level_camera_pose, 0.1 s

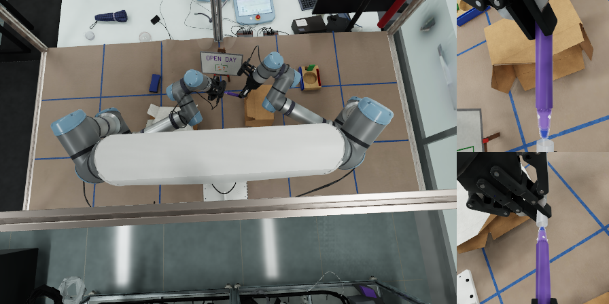R 58 1332 617, -45 88 -13, 42 34 84, 15. L -64 1373 659, 35 91 23, -28 33 -90, 16. Camera 1645, -1 98 22, 100 1 0
R515833404455588487542534584015 L484843415535591523472533410016

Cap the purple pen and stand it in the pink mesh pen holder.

R510835407454588487541534585000 L484843415535591523472533410000
